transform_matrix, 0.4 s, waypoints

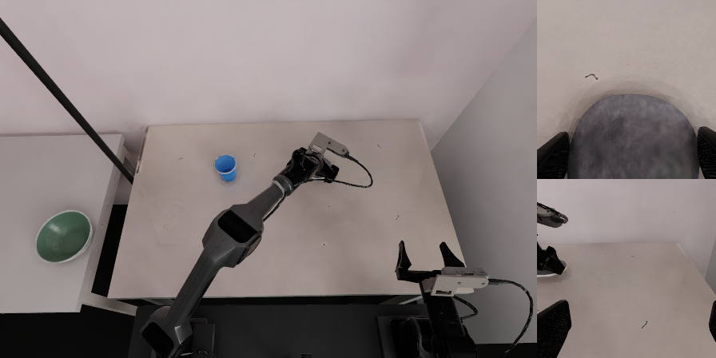R 181 -306 159, 98 -6 -17, -6 -100 2, 94. L 493 -103 31, 47 -33 -82, -59 -80 -1, 89. Camera -24 49 894, 48 1 -88, -1 -100 -2
right matrix: 0.169 -0.056 0.984 0.181 0.008 -0.998 -0.058 -0.306 0.986 0.018 -0.168 0.159; gripper: 0.094
left matrix: 0.654 -0.594 0.469 0.493 -0.491 -0.804 -0.335 -0.103 0.576 -0.012 -0.817 0.031; gripper: 0.089

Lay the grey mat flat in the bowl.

left matrix: 0.739 -0.459 0.493 0.427 -0.394 -0.888 -0.236 0.030 0.546 -0.020 -0.837 0.102; gripper: 0.084
